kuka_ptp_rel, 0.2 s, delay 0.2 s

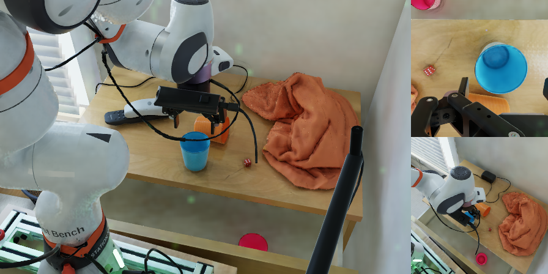R joints 13 -14 -34 -160 -14 148 -14, 355 -121 131, 0 -1 -100, -7 100 -1, 88. Camera -369 -380 876, 67 22 -71, 30 -95 0

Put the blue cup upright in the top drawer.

PTP_REL {A1 1.24, A2 5.58, A3 0.27, A4 0.52, A5 7.07, A6 4.29, A7 -5.02}
GRIP(88.6)
